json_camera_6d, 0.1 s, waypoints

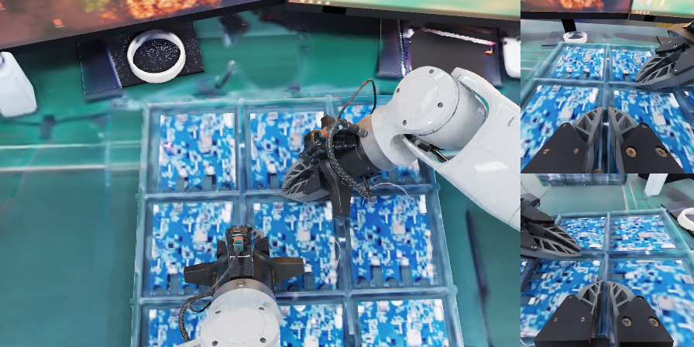R 45 24 817, -68 37 63, -6 -88 46, 7. L -23 85 791, -2 -42 91, 100 -7 -1, 6. Camera 792, 0 -42 -91
{"right": {"position": [0.045, 0.024, 0.817], "rotation": [-0.732, -0.278, -0.622, -0.057, -0.885, 0.462], "gripper": 0.007}, "left": {"position": [-0.023, 0.085, 0.791], "rotation": [-0.068, -0.905, -0.421, 0.997, -0.070, -0.012], "gripper": 0.006}}

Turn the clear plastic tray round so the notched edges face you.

{"right": {"position": [0.045, 0.027, 0.821], "rotation": [-0.731, -0.295, -0.615, -0.039, -0.882, 0.469], "gripper": 0.000}, "left": {"position": [-0.020, 0.089, 0.793], "rotation": [-0.073, -0.904, -0.420, 0.997, -0.073, -0.017], "gripper": 0.000}}
